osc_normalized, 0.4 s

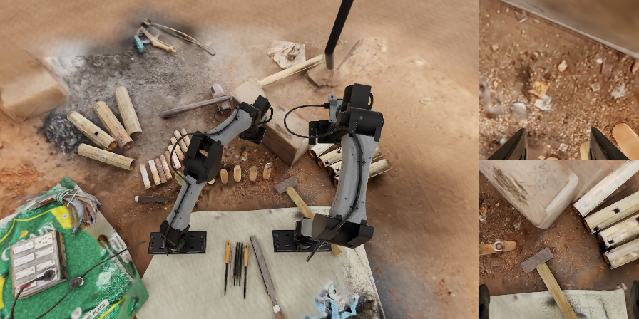R 268 -280 403, 45 -2 -89, -3 -100 0, 98. L 421 -62 147, 20 -9 -98, -41 -91 1, 43. Camera -158 -1 1064, 46 0 -89, -2 -100 0

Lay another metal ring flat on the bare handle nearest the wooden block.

[0.000, 0.000, 0.000, 0.000, 0.000, 0.000, -1.00, 0.387, 0.487, -0.254, -0.007, -0.095, 0.474, 0.15]
